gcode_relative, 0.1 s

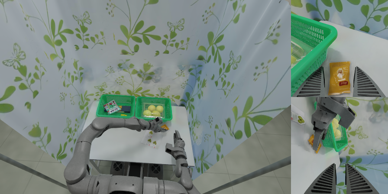R 440 -305 194, 93 -2 -37, 36 -18 91, 25. L 578 -233 37, 37 -62 -69, -86 -51 0, 79. Camera -103 -61 1245, 65 1 -76, 6 -100 3

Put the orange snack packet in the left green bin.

T1 G91 G1 X0.0 Y0.0 Z0.0 A0.0 B0.0 C0.0 S26.3
T2 G91 G1 X0.5 Y-0.8 Z-1.5 A0.0 B0.0 C0.0 S79.2
